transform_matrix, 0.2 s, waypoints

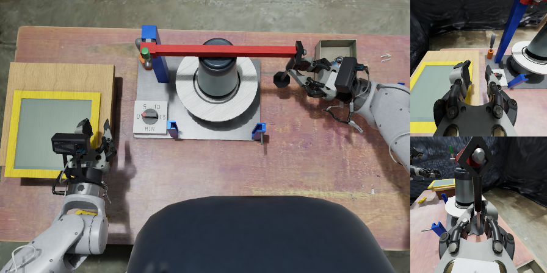R 505 -174 214, 35 93 8, 94 -35 1, 15. L 360 270 208, 97 0 -26, 0 -100 0, 30. Camera 188 23 1067, 17 0 -98, 3 -100 0
right matrix: -0.036 0.936 0.349 0.505 -0.076 -0.351 0.933 -0.174 0.996 0.007 0.084 0.214; gripper: 0.015
left matrix: 0.256 -0.003 0.967 0.360 0.000 -1.000 -0.003 0.270 0.967 0.001 -0.256 0.208; gripper: 0.030

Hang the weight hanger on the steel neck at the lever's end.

right matrix: -0.035 0.936 0.349 0.504 -0.073 -0.351 0.934 -0.174 0.997 0.007 0.081 0.212; gripper: 0.000
left matrix: 0.257 -0.002 0.966 0.360 0.000 -1.000 -0.002 0.269 0.966 0.001 -0.257 0.208; gripper: 0.032
